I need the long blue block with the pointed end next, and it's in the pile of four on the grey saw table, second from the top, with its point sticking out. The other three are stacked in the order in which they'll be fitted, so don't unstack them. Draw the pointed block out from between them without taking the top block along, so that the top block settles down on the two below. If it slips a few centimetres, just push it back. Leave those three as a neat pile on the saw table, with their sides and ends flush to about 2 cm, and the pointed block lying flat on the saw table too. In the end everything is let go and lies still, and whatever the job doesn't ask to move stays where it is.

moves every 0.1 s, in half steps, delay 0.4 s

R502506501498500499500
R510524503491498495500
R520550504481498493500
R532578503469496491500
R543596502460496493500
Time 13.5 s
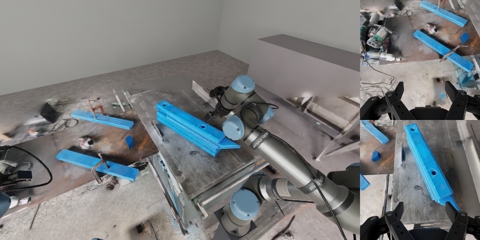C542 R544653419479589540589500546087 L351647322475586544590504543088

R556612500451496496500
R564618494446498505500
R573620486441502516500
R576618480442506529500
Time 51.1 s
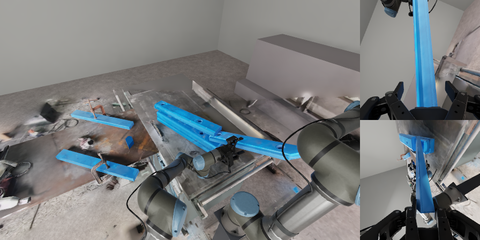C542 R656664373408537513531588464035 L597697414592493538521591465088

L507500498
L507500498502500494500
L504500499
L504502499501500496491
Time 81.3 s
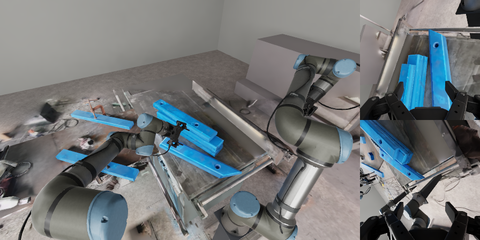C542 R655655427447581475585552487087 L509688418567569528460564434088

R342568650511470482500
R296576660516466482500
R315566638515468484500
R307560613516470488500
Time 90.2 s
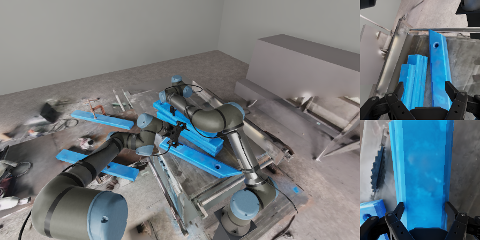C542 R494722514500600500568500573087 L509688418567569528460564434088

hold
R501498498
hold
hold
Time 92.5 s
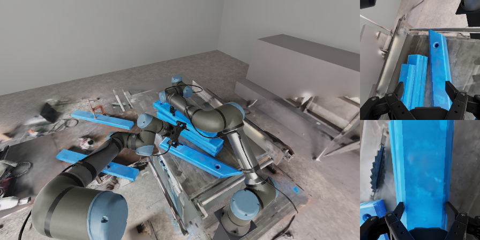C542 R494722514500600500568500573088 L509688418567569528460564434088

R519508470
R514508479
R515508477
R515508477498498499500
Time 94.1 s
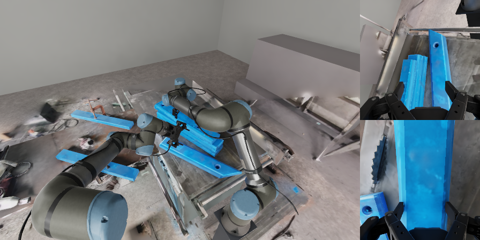C542 R498722507499600502567499574088 L509688418567569528460564434088

R500498500 L497498497
R500494500 L493494494
R498484501 L486486483
R497476503 L480478476
R489468509501500502482 L471466463
R482466513503502503482 L465460457
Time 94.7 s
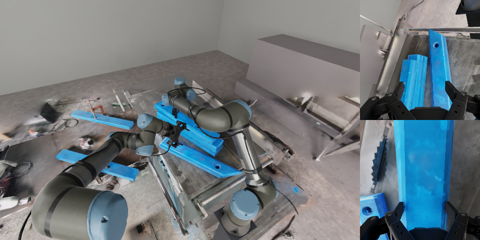C542 R498722508499600502567499574088 L509688418567569528460564434088

R479472515503502503460 L469464462
R484480512503502503472 L477474472
R487488511503500503475 L483480479
R487488511503502503491 L481480478
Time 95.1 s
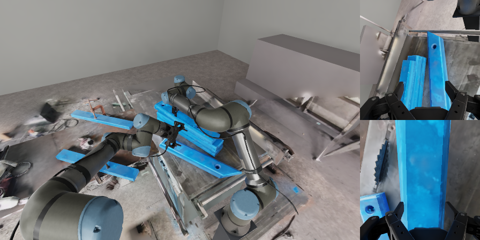C542 R497719509499600502567499574087 L506685414567569527460564434088

R484486512503502503500 L484480477
R484486512503502503500 L483480479
R487490509 L487482482
R484496512505502506460 L484484483
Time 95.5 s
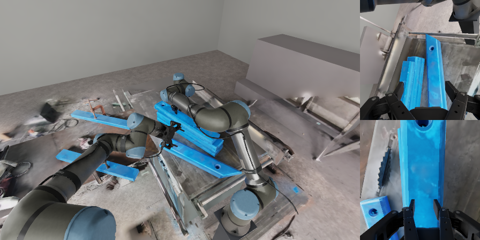C542 R494714511497600505568499573043 L501679408567569527460564434088

R480500517507502506460 L485484481
R475502522508502509460 L483482479
R475502522507502506473 L483480479
R474500524507504506489 L483480479
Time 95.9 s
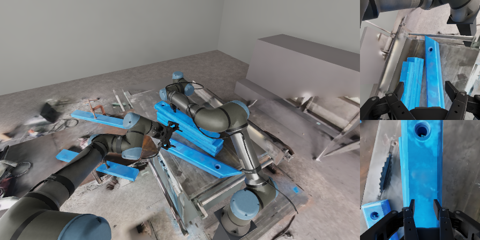C542 R492712514495600507569498573043 L498676404567569528460564434088

R474500524507504506500 L483480479
R474500524509504507500 L483482479
R477502522507502506500 L485482481
R477502522507502506500 L485484481
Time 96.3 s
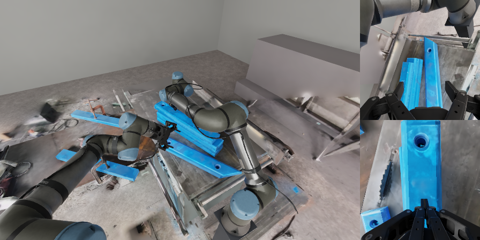C542 R488712517491599511570498571001 L496673400567569528460564434088

R476502524507502506500 L485484481
R474500524508504509500 L485484481
R474500524508502509500 L487482482
R475502522506502508500 L487484482
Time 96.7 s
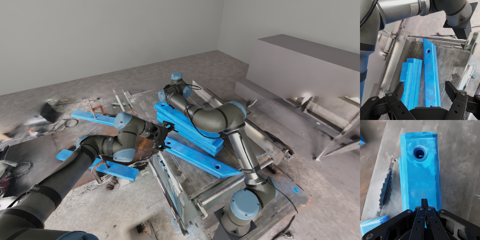C542 R484712521488598516572497570000 L493670397567569528460564434088

R474502524507502506500 L485484481
R474500524507504506500 L485484481
R475500522507504506500 L486484483
R477500522507504506500 L489486487
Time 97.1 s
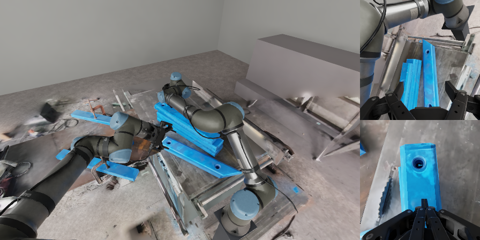C542 R480712526484597520573498568000 L491668394567569528460564434088

R475502522509502507500 L489488487
R474502524509502507500 L491490487
R474502524509502507500 L491490487
R476502524507504506500 L491490489
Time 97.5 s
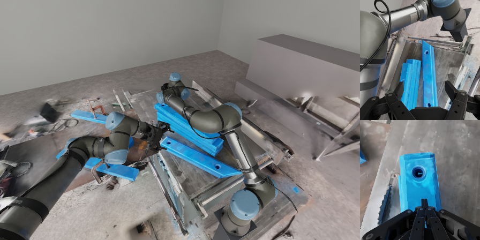C542 R475713530481595525575498566000 L488664390567569528460564434088

R476500524507504506500 L491490489
R474500524507504506500 L491490489
R475500522507502506500 L491492489
R477500522507502506500 L494494492
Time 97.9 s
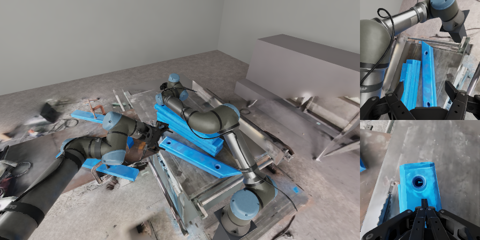C542 R471713534478593530576497565000 L487663389567569528460564434088

R477500522507502506500 L497498497
R475502522508502509500
R475502522509502507500
R474502524509504507500
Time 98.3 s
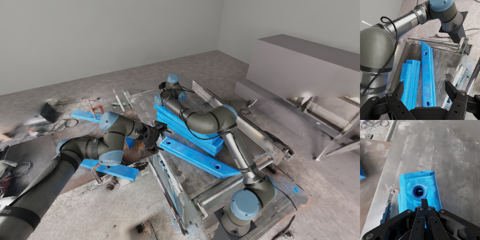C542 R467713539475590534577498563000 L485661387567569528460564434088

R474502524507504506500
R474500524506504508500
R477500522507502506500
R477500521507502506500
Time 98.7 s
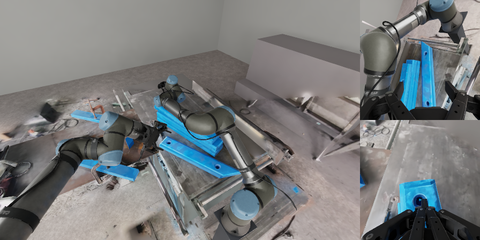C542 R462713543471587539578498562000 L485661386567569528460564434088

R477500521507502506500
R480500519507502506500
R480500517505502506500
R483500516505502504500
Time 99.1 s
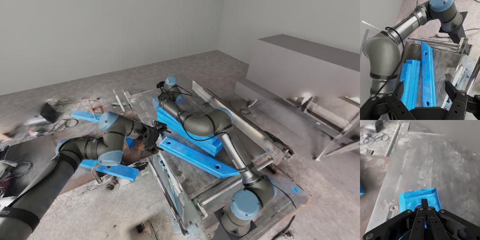C542 R459713547469585543580499560000 L485661386567569528460564434088

R483502514505502504500
R486502513505502504500
R487500511
R488500511503502503500
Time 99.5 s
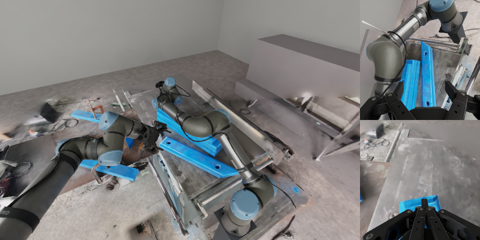C542 R455713551467582547581499559000 L485661386567569528460564434088

R489500509
R491500508503500503500
R490502507
R492502506503500503500
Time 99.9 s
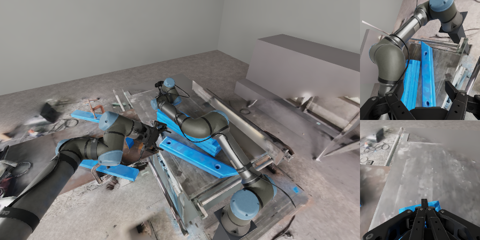C542 R452714554466580549582499558000 L485661386567569528460564434088

R492502506
R494500505
R493498504501502502500
R495502503
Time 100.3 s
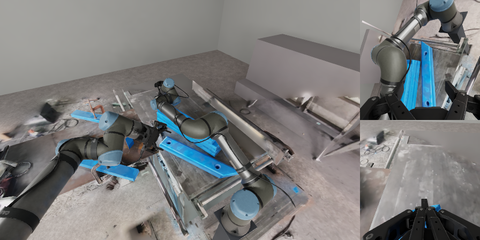C542 R451714555465578551582499558000 L485661386567569528460564434088

R495500503
R495500503
R495500503
R495502503502500501500
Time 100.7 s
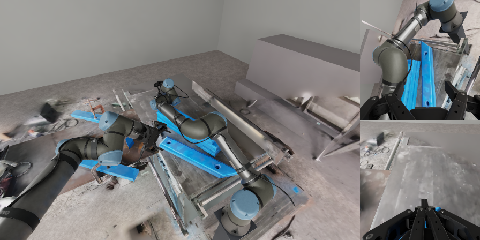C542 R450714556464578552582500557000 L485661386567569528460564434088

R495502503
R494502505
R494500505501500502500
R495500503
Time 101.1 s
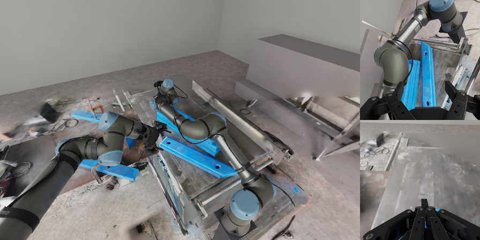C542 R449714557464577552583500556000 L485661386567569528460564434088

R495500503
R497500503
R497502503
hold
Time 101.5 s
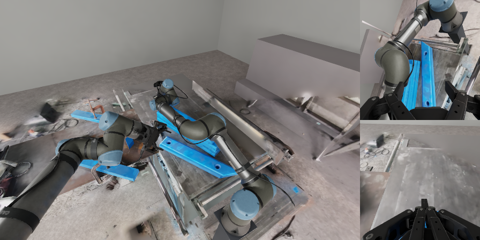C542 R449714558464577553583500556000 L485661386567569528460564434088

hold
hold
hold
R496506501
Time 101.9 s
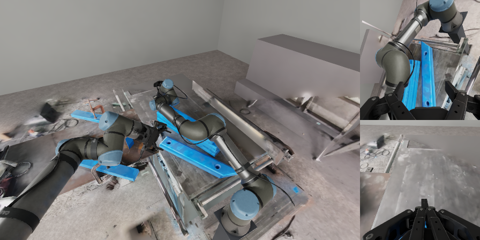C542 R448714558463576553583500556000 L485661386567569528460564434088

R493512504
R492512506
R494514505
R495516503
R495520503
R497520503
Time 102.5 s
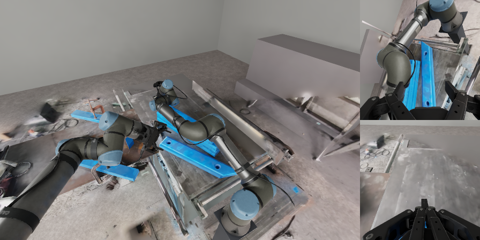C542 R447715559463576553583500556000 L485661386567569528460564434088

R498516501
R500514500
R501514498
R502510499
